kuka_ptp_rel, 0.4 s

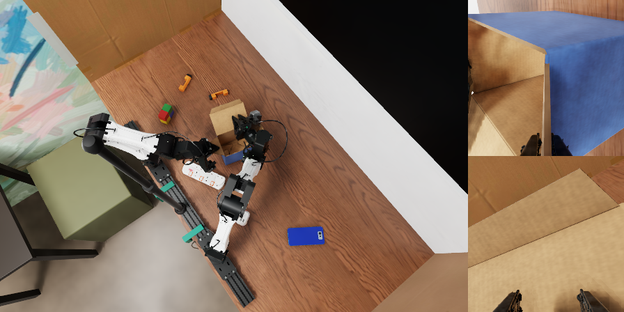R joints 31 126 78 41 -56 23, 400 152 182, 6 99 -9, 87 -9 -48, 30. L joints -45 53 28 -14 -24 71, 251 101 154, 78 -19 -59, -57 15 -81, 2. Camera 56 -272 1349, 19 24 -95, 81 -59 1

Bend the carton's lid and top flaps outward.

R: PTP_REL {A1 -0.13, A2 -0.39, A3 -0.43, A4 0.00, A5 -0.11, A6 0.04}
R: GRIP(29.5)
L: GRIP(0.0)
